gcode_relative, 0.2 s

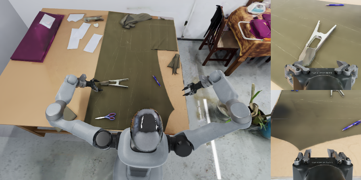R 469 -340 152, 0 59 -81, 100 0 0, 48. L 555 390 58, 33 -64 -70, -88 -47 1, 101. Camera -182 39 1267, 51 2 -86, 5 -100 1

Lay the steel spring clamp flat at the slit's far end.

T1 G91 G1 X0.0 Y0.0 Z0.0 A0.0 B0.0 C0.0 S48.2
T2 G91 G1 X20.8 Y-20.2 Z-1.0 A0.0 B0.0 C-5.1 S101.4
